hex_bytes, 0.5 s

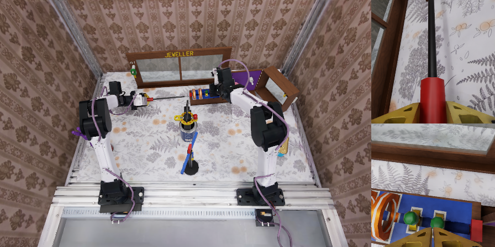R 116 826 698, -23 69 69, 97 8 25, 0. L -248 897 683, 80 46 39, 6 58 -81, 19. Camera 947, -3 86 50, 100 4 0

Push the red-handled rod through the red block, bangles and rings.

7D388592C70A6B08A2FFF7FB812801800800800FFF
